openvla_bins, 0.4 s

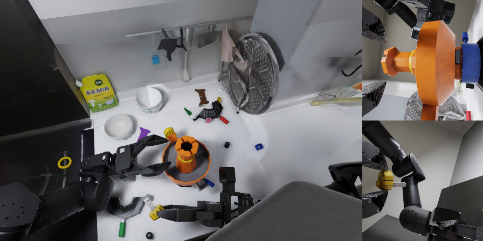R -55 234 511, -95 -14 -27, -30 26 92, 38. L -39 96 627, 97 -22 -10, -13 -82 56, 71. Camera 766, 0 -56 -83

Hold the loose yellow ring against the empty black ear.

128 128 128 128 128 128 0 120 127 130 123 118 141 194
